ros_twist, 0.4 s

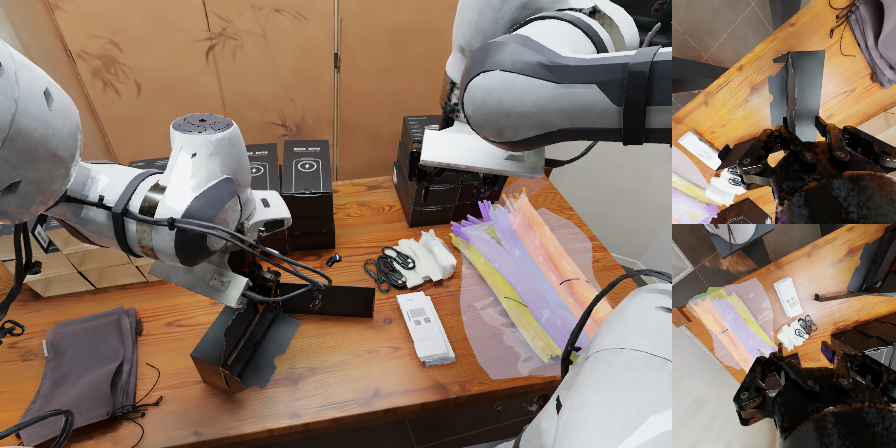R 345 -254 279, 9 -3 -100, 34 94 0, 70. L 329 82 114, -1 1 -100, 53 85 1, 53. Camera -117 6 720, 70 -12 -70, -17 -99 0

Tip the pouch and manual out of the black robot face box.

right_twist: {linear: {x: 0.000, y: 0.000, z: 0.000}, angular: {x: 0.00, y: 0.00, z: 0.00}}
right_gripper: {position: 0.070}
left_twist: {linear: {x: 0.002, y: 0.003, z: -0.039}, angular: {x: -0.01, y: -0.02, z: 0.00}}
left_gripper: {position: 0.066}
